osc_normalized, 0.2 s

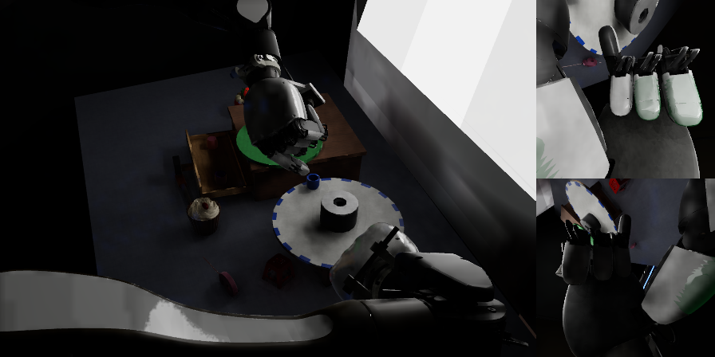R 481 -312 142, 8 -6 -100, -4 -100 5, 70, tips 27 121 71, 30 27 78, 19 75 5, 35 73 -7, 50 72 -24. L 491 30 136, -1 -1 -100, -21 -98 1, 32, tips 39 -107 66, 38 -49 69, 19 -76 8, 34 -74 -5, 46 -74 -24. Camera 222 -608 667, 25 73 -64, 95 -32 0

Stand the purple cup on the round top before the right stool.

[0.000, 0.000, 0.000, 0.000, 0.000, 0.000, -0.59, 0.000, 0.000, 0.000, 0.000, 0.000, 0.000, 0.000, 0.000, 0.000, 0.000, 0.000, 0.000, 0.000, 0.000, 0.000, -0.207, 0.211, -0.060, -0.001, -0.008, 0.119, -0.10, -0.002, -0.025, 0.002, 0.001, 0.023, 0.005, 0.000, 0.000, 0.000, 0.000, 0.000, 0.000, 0.000, 0.000, 0.000]
